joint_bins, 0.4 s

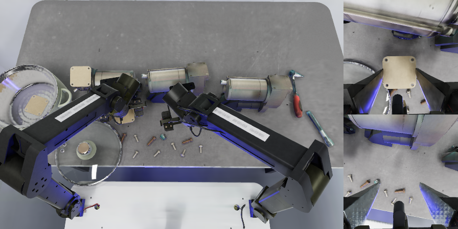R joints 48 97 76 -53 12 33, 274 -60 121, 30 6 -95, 20 -98 0, 83. L joints -28 99 66 -46 -11 -40, 314 159 63, 22 7 -97, 20 -98 -2, 70. Camera 9 -13 861, 35 0 -94, 0 -100 0

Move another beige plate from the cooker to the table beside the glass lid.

128 128 128 128 128 128 241 118 145 130 142 125 119 160
